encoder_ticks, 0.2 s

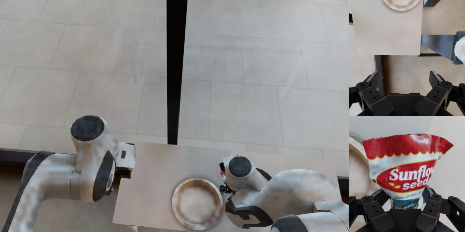R joints 10 10 -5 -156 -41 164 -18, 386 -208 112, 5 -19 -98, 30 -93 20, 59. L joints -1 -41 0 -153 1 111 44, 327 248 395, 0 2 -100, -100 2 0, 85. Camera 80 54 1240, 49 1 -87, 6 -100 2
2167,2160,1991,276,1585,3911,1840,59,2038,1578,2049,306,2061,3316,2554,85

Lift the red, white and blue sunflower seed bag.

2189,2086,2043,270,1715,3827,1913,19,2038,1578,2049,306,2061,3316,2554,85
